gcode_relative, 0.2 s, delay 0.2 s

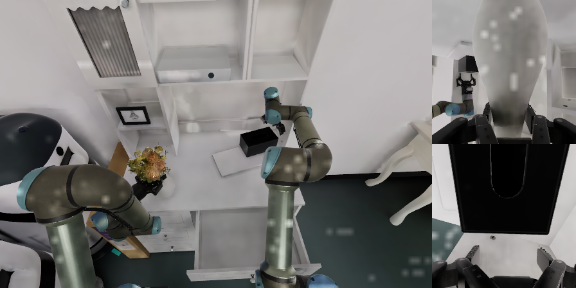R 859 -394 119, 10 -32 -94, 96 30 0, 84. L 499 281 196, 78 -61 -12, 62 79 0, 50. Camera -75 13 988, 69 -1 -72, -4 -100 -2

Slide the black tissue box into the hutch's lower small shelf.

T1 G91 G1 X-2.3 Y7.3 Z-4.8
T2 G91 G1 X0.0 Y0.0 Z0.0 A0.0 B0.0 C0.0 S10.2
